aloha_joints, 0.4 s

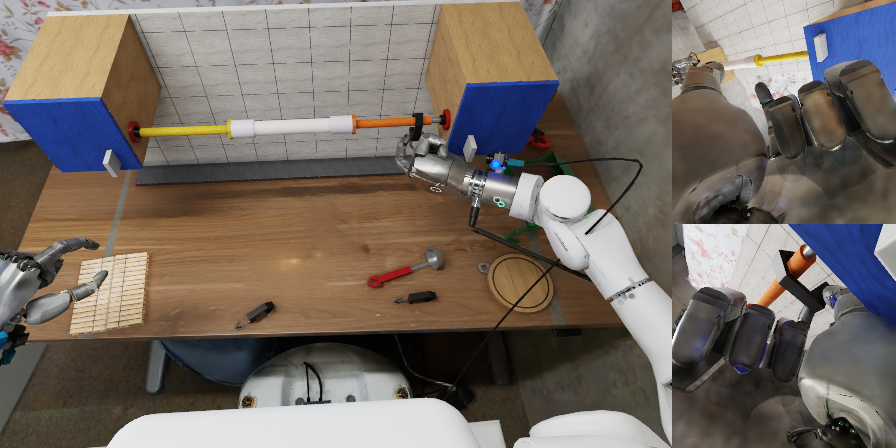R joints -60 -61 -5 -110 -140 -5 -43, 587 -196 288, 98 18 4, 18 -98 -5, 12, tips -40 -155 236, -39 -175 237, -19 -147 138, 2 -149 134, 22 -156 126. L joints 101 41 -37 -94 47 -60 44, 345 356 286, 63 -61 -48, 69 16 71, 35, tips -73 145 226, -73 190 227, -35 155 128, -17 158 123, 1 165 116. Camera 19 -17 903, 52 -2 -85, -5 -100 0
[1.760, 0.715, -0.645, -1.644, 0.815, -1.056, 0.775, 0.37, -0.073, 0.145, 0.226, -0.073, 0.190, 0.227, -0.035, 0.155, 0.128, -0.017, 0.158, 0.123, 0.001, 0.165, 0.116, -1.054, -1.068, -0.079, -1.913, -2.449, -0.079, -0.745, 0.13, -0.040, -0.155, 0.236, -0.039, -0.175, 0.237, -0.019, -0.147, 0.138, 0.002, -0.149, 0.134, 0.022, -0.156, 0.126]

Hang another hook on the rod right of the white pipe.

[1.760, 0.715, -0.645, -1.644, 0.815, -1.056, 0.775, 0.40, -0.073, 0.146, 0.226, -0.073, 0.190, 0.227, -0.035, 0.155, 0.128, -0.017, 0.158, 0.123, 0.001, 0.165, 0.116, -1.058, -1.081, -0.086, -1.917, -2.443, -0.084, -0.725, 0.37, -0.046, -0.144, 0.240, -0.042, -0.183, 0.240, -0.019, -0.147, 0.138, 0.002, -0.150, 0.134, 0.022, -0.156, 0.126]
